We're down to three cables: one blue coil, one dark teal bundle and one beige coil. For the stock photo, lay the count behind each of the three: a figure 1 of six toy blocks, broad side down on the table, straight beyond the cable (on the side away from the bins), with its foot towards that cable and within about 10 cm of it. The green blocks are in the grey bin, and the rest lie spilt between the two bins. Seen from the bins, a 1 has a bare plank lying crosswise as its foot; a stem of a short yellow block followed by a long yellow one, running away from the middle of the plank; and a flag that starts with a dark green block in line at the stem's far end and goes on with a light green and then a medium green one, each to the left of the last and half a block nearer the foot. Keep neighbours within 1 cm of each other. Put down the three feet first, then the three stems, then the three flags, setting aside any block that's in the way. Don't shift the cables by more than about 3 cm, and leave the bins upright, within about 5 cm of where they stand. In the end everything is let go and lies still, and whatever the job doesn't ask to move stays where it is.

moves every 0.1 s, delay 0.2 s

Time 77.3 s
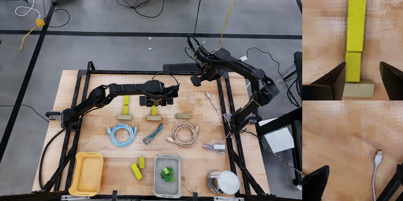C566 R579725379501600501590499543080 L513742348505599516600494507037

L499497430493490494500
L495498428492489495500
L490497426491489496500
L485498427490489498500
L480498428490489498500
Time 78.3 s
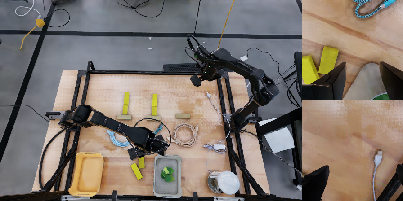C566 R579725379501600501590499543080 L499740278512599491589494546037

L474499463494493503500
L478500471495495502500
L483499480496496501500
L490499488
L496499495
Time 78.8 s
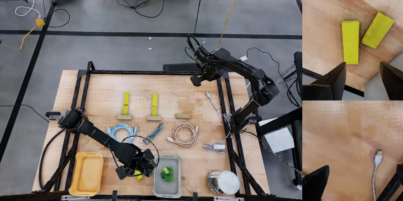C566 R579725379501600501590499543080 L488739263510598484584500555037

hold
hold
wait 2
L501506500
L501512499
L501515498
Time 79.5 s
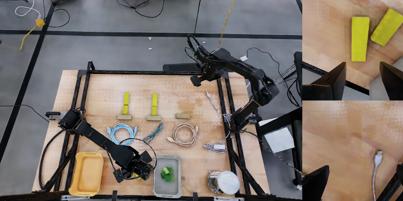C566 R579725379501600501590499543080 L487740262510598484583501556037

L500516497500501501500
L500515497
L500515498
L501514498
L501512498500501500500
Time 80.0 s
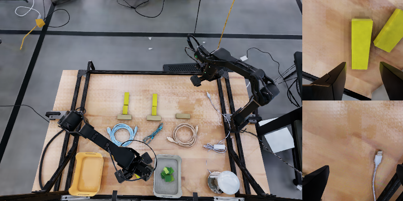C566 R579725379501600501590499543080 L487747261509598484584501555037

L500513498
L501513497
L501513497
L501512498
L501509498
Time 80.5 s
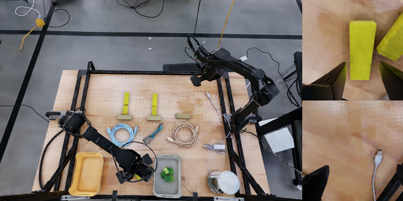C566 R579725379501600501590499543080 L488753261509598484584501554037

L500508498
L500504499500500500477
L500502500500500500477
L499500499500500500485
L500501500500500500487
